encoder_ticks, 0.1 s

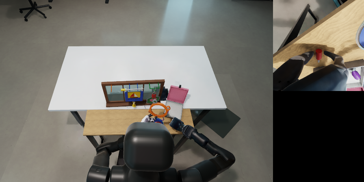R joints -30 -57 47 -19 -55 -4 31, 394 -252 8, 25 -17 -95, 55 83 -1, 23, tips 1 91 167, 1 136 181, -12 97 120, -32 101 120, -51 103 118. L joints -33 12 -55 -23 -68 3 54, 391 -93 206, 17 -83 54, 89 -11 -45, 12, tips -13 113 154, -13 153 160, 5 116 106, 20 117 104, 41 119 104. Camera -81 41 1200, 56 1 -83, 3 -100 1
1703,1396,2585,1833,1426,2003,2401,23,1,91,167,1,136,181,-12,97,120,-32,101,120,-51,103,118,1677,2186,1422,1791,1270,2085,2663,12,-13,113,154,-13,153,160,5,116,106,20,117,104,41,119,104

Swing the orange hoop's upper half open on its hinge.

1696,1366,2548,1756,1476,2032,2439,29,1,92,167,1,136,181,-12,97,120,-32,101,120,-51,103,118,1687,2168,1402,1821,1384,2060,2684,0,-13,113,154,-13,153,160,5,116,106,20,117,104,41,119,104
